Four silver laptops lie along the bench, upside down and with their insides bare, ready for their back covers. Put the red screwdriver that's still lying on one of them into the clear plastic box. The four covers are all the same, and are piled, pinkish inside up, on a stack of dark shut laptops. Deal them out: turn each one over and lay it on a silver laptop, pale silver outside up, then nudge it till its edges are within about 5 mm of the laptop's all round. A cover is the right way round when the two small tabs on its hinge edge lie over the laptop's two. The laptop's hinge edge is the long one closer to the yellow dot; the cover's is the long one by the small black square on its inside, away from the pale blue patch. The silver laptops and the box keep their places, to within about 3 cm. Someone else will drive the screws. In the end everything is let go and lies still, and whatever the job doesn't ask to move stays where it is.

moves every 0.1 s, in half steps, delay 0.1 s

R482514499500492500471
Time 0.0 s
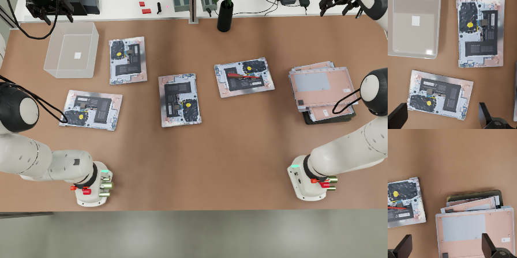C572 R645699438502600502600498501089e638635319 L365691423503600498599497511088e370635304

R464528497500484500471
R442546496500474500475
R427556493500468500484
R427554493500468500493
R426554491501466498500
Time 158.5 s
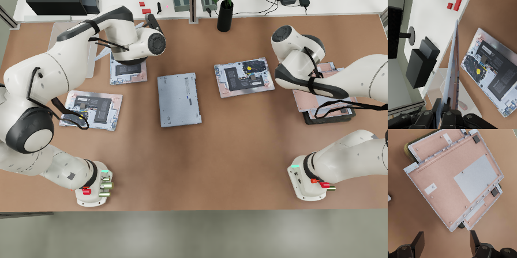C572 R621741384553585498575452455063e640630292 L425720429449562560542578454009e385636302

R511492504504500493500 L506574513519512511492
R511492504504500493500 L507586516521512515492
R511492504504500493500 L514576511516512512492
R511492504504500493500 L517582510516510512492
R510492503506500494500 L519582511518508513492
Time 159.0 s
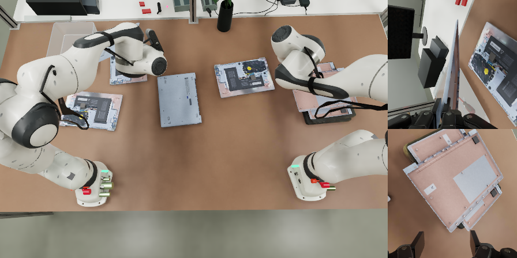C572 R621740384554584499575451455063e640630292 L421732429445552566534585461009e387637306

R508494502 L514588511519508516492
R504496500 L517574510515508514492
L520580510515508514492
L519582511517508515492
L519588511520506517492
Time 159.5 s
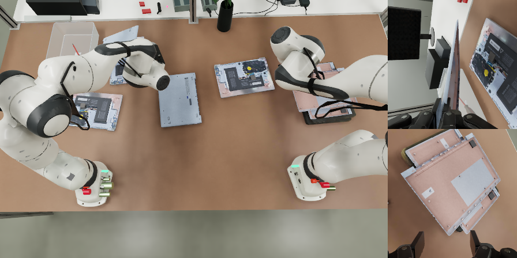C572 R622740384556583500574451454063e640630292 L418746430442541571527591469009e392642314

L520576510515506514492
L523584509515506514492
L525586513515508514492
L527584516517508515492
L529578517516506512492
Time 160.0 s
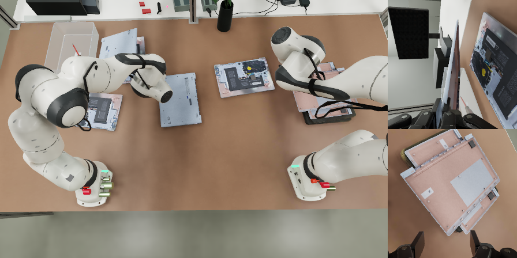C572 R622739384556583501574451453063e641630291 L416761429440529574519596477009e399649323

L531572519513506510492
L531562519509506508492
L531552519508506507492
L529542517507506504492
L530536516507506504492
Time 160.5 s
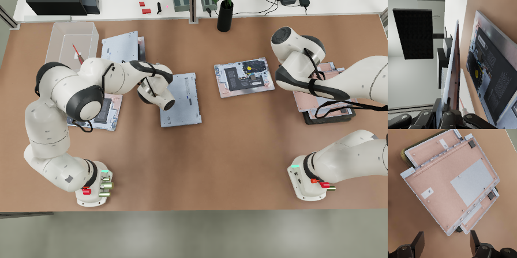C572 R622739384556583501574451453063e641630291 L416773430438522576514598483009e406658330

L530530513505506503492
L530526513505506503492
L529526510503506502492
L529528510503508502492
L529528510502508504492
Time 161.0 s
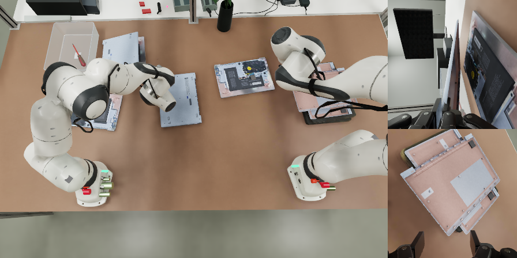C572 R622739384556583501574451453063e641630291 L417776430438521576513598484009e408661333

L527524509502508504492
L527518509502506504492
L527512509503506502492
L529510510503506502492
L527508509502506501492
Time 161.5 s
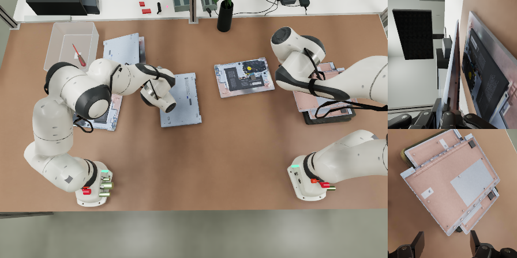C572 R622739384556583501574451453063e641630291 L417778430438520576513598484009e409662333

L527510509502506501492
L525510508502506501492
L525510508502506501492
L525510508501506503492
L525510508501506503492
L525510508501506503492
L525512508501506503492
L524512507501506503492
L522510506501506503492
L520508505501506503492
L517506506
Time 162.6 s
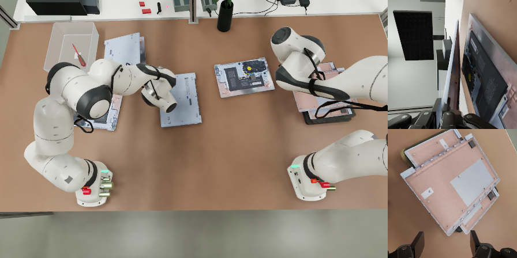C572 R622739384556583501574451453063e641630291 L418778431439520576513598484009e409663334

L517506506
L517506506
L514506504
L511506504
L510506503
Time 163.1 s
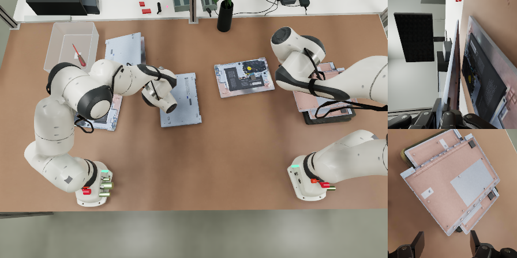C572 R622739384556583501574451453063e641630291 L419779431439520577512598484009e410663334

L510504503
L511504504
L511504504
L511504504
L510504503
L510506503
L508506502
L508504502
L508504502
L508502502
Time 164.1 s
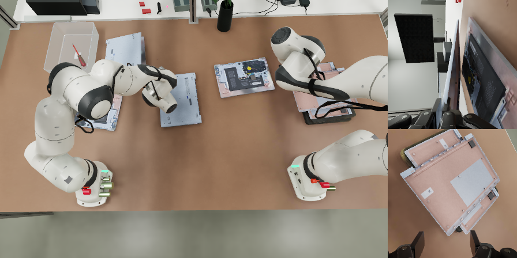C572 R623740384556583501574451453063e641630291 L419779431440519577512598485009e410664334

L506502501
L506502501
L506502501
L506502501
L506502501
L506502501
L503502502
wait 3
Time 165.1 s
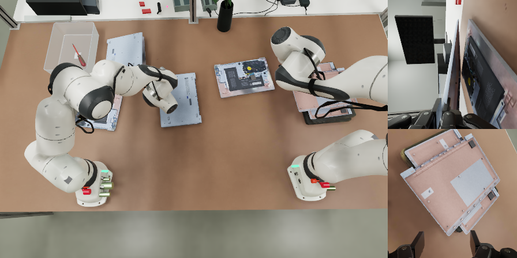C572 R622739384556583501574451453063e641630291 L420779432440519578511598485009e411665334

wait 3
L501510498
L501518498
L503532495
L506542494
L510548492
L513550489
L514550488
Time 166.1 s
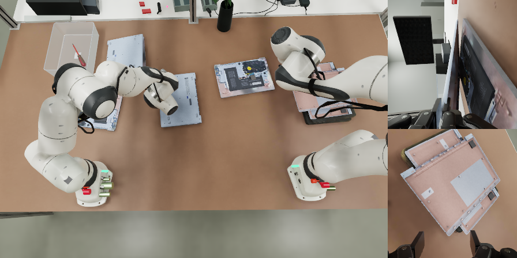C572 R622740384556583501574451453063e641630291 L420783431440518578510598484009e412667335

L515548486
L513538489499500495522
L511530490498500492522
L511528490489500487522
L511526490480498479513
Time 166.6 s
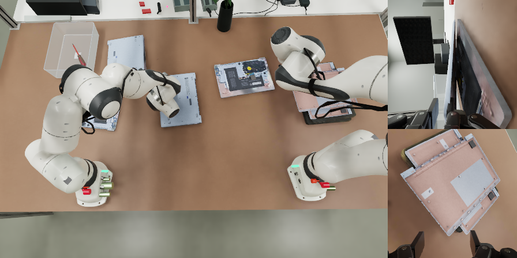C572 R622740384556583501574451453063e641630291 L422789430440517578509598485026e414671337

L508526491473498475505
L502520489466496471500
L499514483462496470500
L500510477458496468500
L507508462457498470500
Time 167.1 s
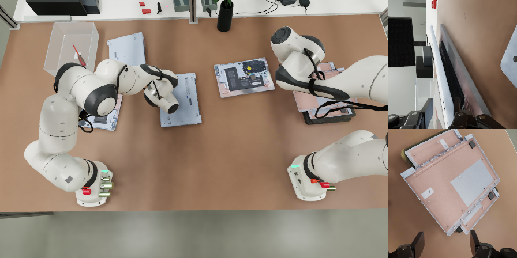C572 R622740384556583501574451453063e641630291 L424794431444536574522593471031e410668338

L514510450459498471500
L525506436468498476500
L534504425475500483500
L541490415483500490500
L547480409486500492500
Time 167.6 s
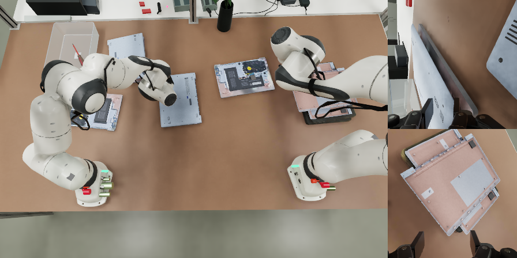C572 R622740384556583501574451453063e641630291 L427795427448553568533585459031e404662336

L536442424489498491500
L520408440492498490500
L496390460493490477500
L474386473493484465500
L459398483490480454540
